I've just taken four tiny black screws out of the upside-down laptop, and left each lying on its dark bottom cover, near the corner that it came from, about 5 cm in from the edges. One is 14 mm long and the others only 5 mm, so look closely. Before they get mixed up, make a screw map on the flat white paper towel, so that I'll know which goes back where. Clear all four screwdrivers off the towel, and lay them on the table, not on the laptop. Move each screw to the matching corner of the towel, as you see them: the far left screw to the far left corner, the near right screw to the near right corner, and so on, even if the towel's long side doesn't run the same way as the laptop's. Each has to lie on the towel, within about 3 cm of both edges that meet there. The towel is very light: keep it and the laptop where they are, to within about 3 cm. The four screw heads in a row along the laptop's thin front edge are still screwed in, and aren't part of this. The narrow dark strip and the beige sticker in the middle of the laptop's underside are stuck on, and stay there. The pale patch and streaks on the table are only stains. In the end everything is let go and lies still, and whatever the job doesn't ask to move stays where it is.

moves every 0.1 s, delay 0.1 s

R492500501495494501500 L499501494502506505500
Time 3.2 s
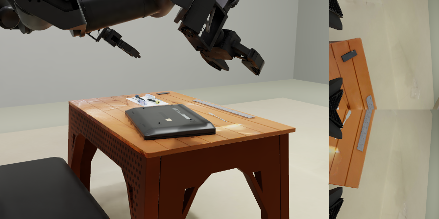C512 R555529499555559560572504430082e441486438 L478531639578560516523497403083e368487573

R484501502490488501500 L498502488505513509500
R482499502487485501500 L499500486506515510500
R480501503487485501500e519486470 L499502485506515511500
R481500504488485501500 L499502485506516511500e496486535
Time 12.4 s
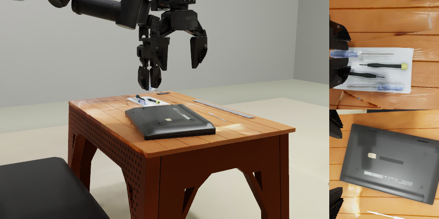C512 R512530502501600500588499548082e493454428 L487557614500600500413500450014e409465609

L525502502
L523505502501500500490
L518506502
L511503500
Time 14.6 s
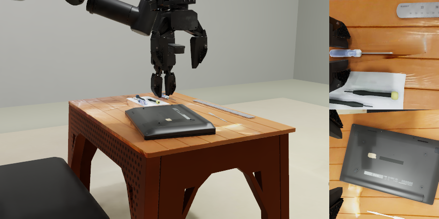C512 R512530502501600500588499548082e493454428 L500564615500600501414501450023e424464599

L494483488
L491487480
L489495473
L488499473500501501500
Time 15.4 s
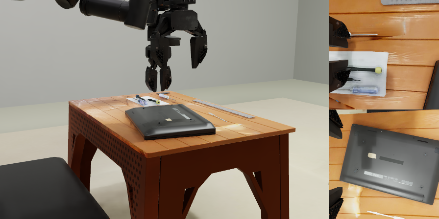C512 R512530502501600500588499548082e493454428 L495557601500600501413501451023e417467602

L494502491
L495503493
L495504493
L496504491
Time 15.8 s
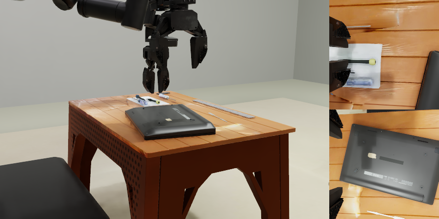C512 R512530502501600500588499548082e493454428 L493558597500600501413500451023e415469601

L497504492
L497503493
L496503493
L497503493
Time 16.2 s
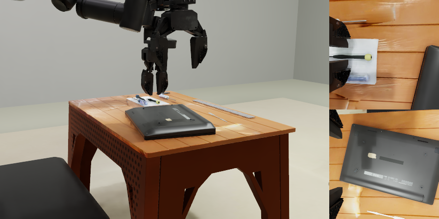C512 R512530502501600500588499548082e493454428 L492559594500600501413500451023e415470600

L498502495
L499501498
hold
hold
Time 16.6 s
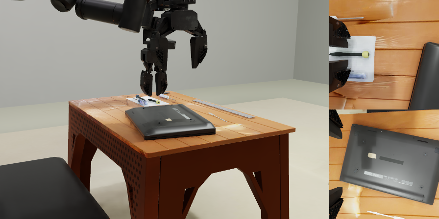C512 R512530502501600500588499548082e493454428 L491559593500600501413500451023e414470600

L499505500
L498509499500501499500
L498511499
L498512500
L499509500
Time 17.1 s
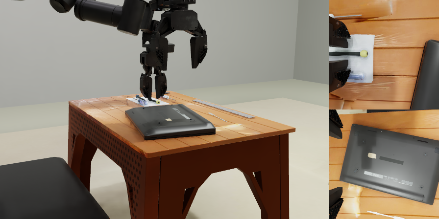C512 R512530502501600500588499548082e493454428 L491563593501600501412501452023e414471599

L499506498
L500504499499500501492
L500503500499499501492
L500500500500499500478
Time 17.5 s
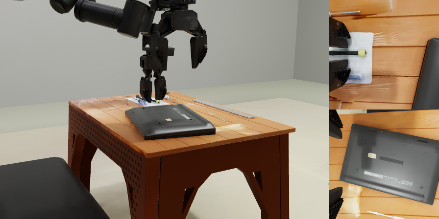C512 R512530502501600500588499548082e493454428 L491565593500600500412500452018e414472598

L501499500500500499482
L501500500500500500489
L499500501500500500492
L500500500500500500492
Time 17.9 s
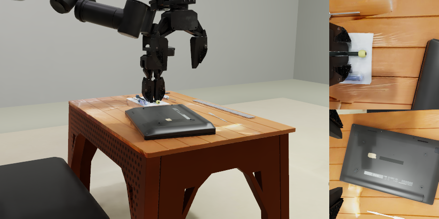C512 R512530502501600500588499548082e493454428 L491565593500600500412500452008e414472598

L499500501500500500492
L500495501
L500489500
L501481500
L502475501
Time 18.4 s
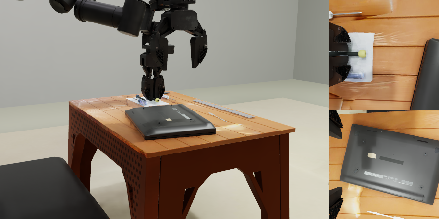C512 R512530502501600500588499548082e493454428 L490561592500600500412500452008e414471599

L502484501
L502494501
hold
hold
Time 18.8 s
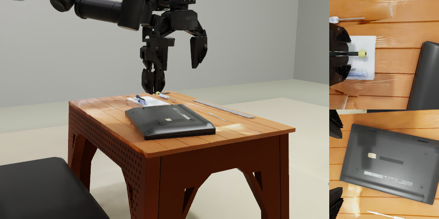C512 R512530502501600500588499548082e493454428 L491557592500600500412500452008e413470601

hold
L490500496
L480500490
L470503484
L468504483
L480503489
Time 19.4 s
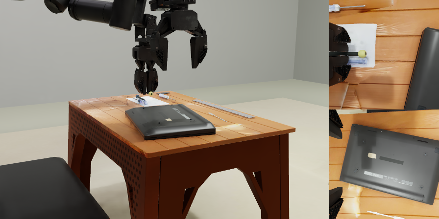C512 R512530502501600500588499548082e493454428 L483557589501600500412501452008e407472602

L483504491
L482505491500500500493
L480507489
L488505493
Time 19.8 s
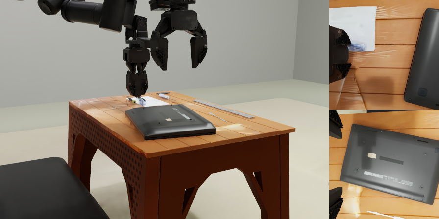C512 R512530502501600500588499548082e493454428 L475559584500600500412500452000e402473603

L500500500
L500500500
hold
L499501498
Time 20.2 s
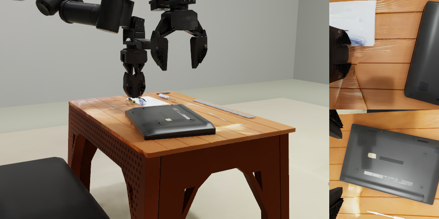C512 R512530502501600500588499548082e493454428 L474559584500600500412500452000e401474603

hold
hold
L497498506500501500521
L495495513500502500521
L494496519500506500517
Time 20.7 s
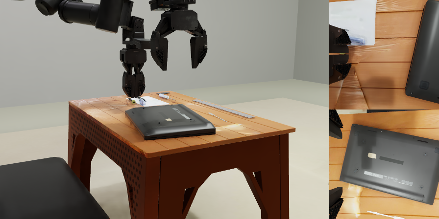C512 R512530502501600500588499548082e493454428 L473558585500600500412500453008e400473604

L495498518500508500508
L496499516500507500500
L498499510500505500500
L499501508500503500500
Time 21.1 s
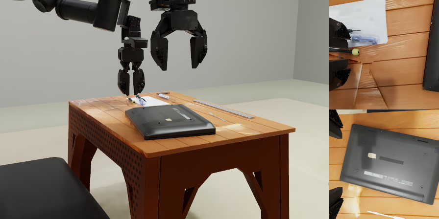C512 R512530502501600500588499548082e493454428 L471558591500600500408500462020e396470609

L499502507500503500500
L498502508
L498502508500502500500
L499503507
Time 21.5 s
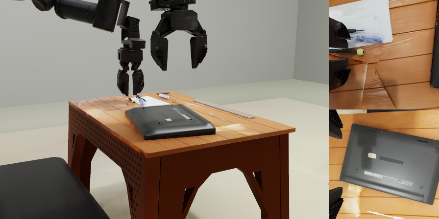C512 R512530502501600500588499548082e493454428 L470559594500600500406500465020e394469610

L498503508500502500500
L498502505
L498501503
hold
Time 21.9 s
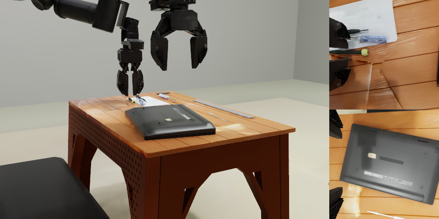C512 R512530502501600500588499548082e493454428 L469559596500600500405500467020e393468611

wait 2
L502504503500501499500
L503507505
L501510504
L501511501
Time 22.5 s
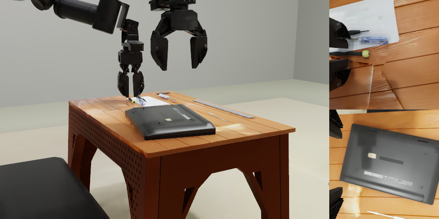C512 R512530502501600500588499548082e493454428 L470561598501600501405501468020e393468611

L500509498
L500506498
L500503498499501500495
L500502498499501500495
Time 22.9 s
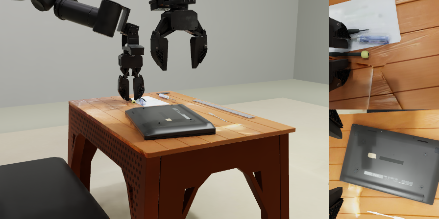C512 R512530502501600500588499548082e493454428 L470564598501600500405501468020e394469610

L500501500500500500480
L500501501500500500482
L500500500500500500489
L500500500500500500492
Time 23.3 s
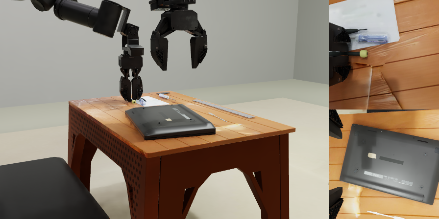C512 R512530502501600500588499548082e493454428 L470565598501600500405501469008e394469610

L500500500500500500492
L500500500500500500492
L500495500
L500489500
L501481501
L502475502
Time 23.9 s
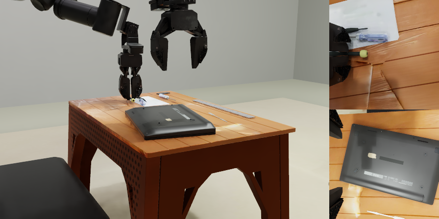C512 R512530502501600500588499548082e493454428 L469562597500600499405500469008e393469611

L503483502
L503494501
hold
hold
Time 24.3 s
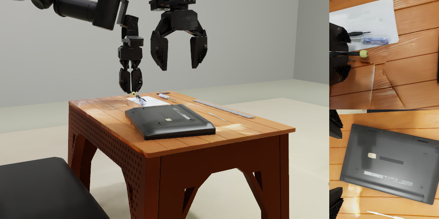C512 R512530502501600500588499548082e493454428 L470557597501600500405501469008e392467613

L494500497
L488501494
L484507492
L485510492
L487509493
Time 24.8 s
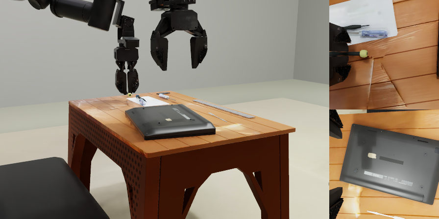C512 R512530502501600500588499548082e493454428 L466558595501600500405501469008e389468612

L492505496
L497506499
L499507500
L498508498
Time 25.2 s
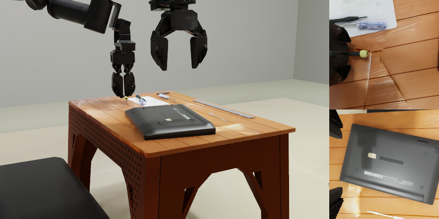C512 R512530502501600500588499548082e493454428 L463561594501600500405501469008e388468612

L498508497
L498508497
L498508497
L498506497
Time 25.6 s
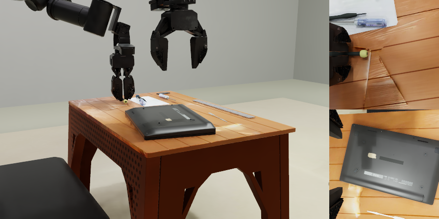C512 R512530502501600500588499548082e493454428 L463564594501600500405501469008e388469611

L498503498
L500501498
L500501498
L499501498
L499501498
L500501498
L500501498
L499501498
L499501498500500500516
L499500499500500500516
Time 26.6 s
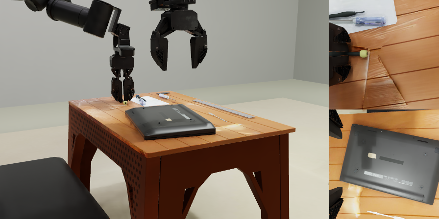C512 R512530502501600500588499548082e493454428 L463565594501600500405501469009e388470611

L500499499500500500513
L501497501500500500506
L503488500
L507479500
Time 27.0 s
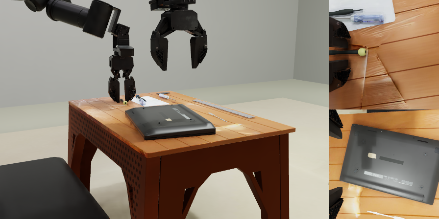C512 R512530502501600500588499548082e493454428 L462564592500600499405500469023e389470610

L519480498
L527486495
L519492496
L516496497
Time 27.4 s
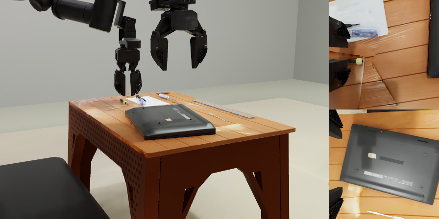C512 R512530502501600500588499548082e493454428 L469558591501600499405500469023e393470610

L517499497
L521498495
L513498498
L510500499
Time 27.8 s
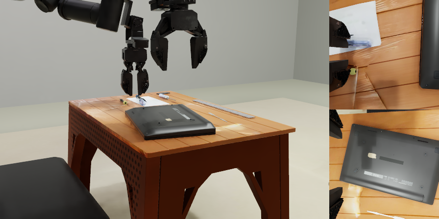C512 R512530502501600500588499548082e493454428 L475558589501600499405500469023e398470608

L509502499
L510502499
L509502499
L508502499
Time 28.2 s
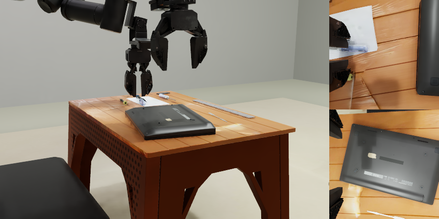C512 R512530502501600500588499548082e493454428 L478559588500600500405500469023e401471606

L508501498
L508501499
L506500500
L503500501
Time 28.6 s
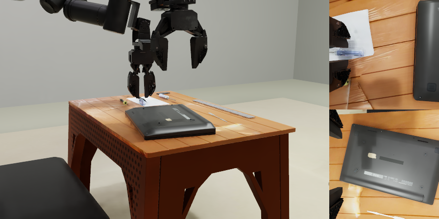C512 R512530502501600500588499548082e493454428 L481560587500600499405500469023e404471604

hold
hold
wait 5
L499502499500502500500
L499505499501503501500
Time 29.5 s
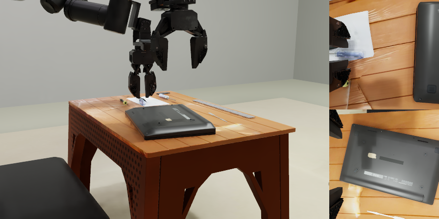C512 R512530502501600500588499548082e493454428 L481560587501600500405501470023e404471604

L499509500
L500510500
L499509500
L498507499
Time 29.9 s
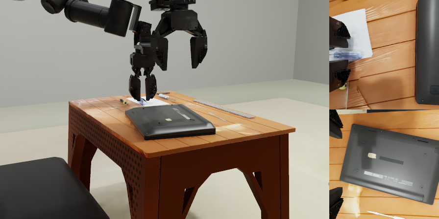C512 R512530502501600500588499548082e493454428 L482563587500600501404500472023e405472603

L499504499499500500496
L499503499
L498502500500500500485
L498501501500500500487
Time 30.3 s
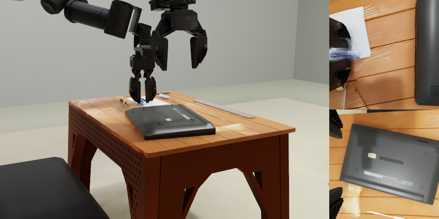C512 R512530502501600500588499548082e493454428 L482565587500600500404500472019e405472603

L499500501500500500491
L499500501500500500494
L499500501500500500494
L499500500500500500494
L499495500
L500489500
